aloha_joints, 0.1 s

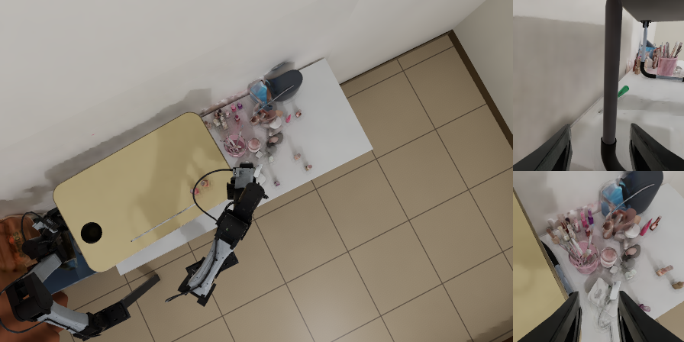R joints -57 87 104 -64 -22 -22, 258 -536 333, 65 -32 -69, -45 -90 0, 32. L joints 2 127 54 79 65 -6, 459 118 123, 47 -88 4, -88 -47 1, 49. Camera 161 -524 1466, 8 -5 -100, -44 -90 1
[0.042, 2.218, 0.942, 1.379, 1.127, -0.106, 0.50, -0.998, 1.525, 1.810, -1.125, -0.380, -0.390, 0.33]

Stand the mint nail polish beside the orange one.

[0.042, 2.218, 0.942, 1.379, 1.127, -0.106, 0.51, -1.041, 1.593, 1.776, -1.044, -0.388, -0.415, 0.34]
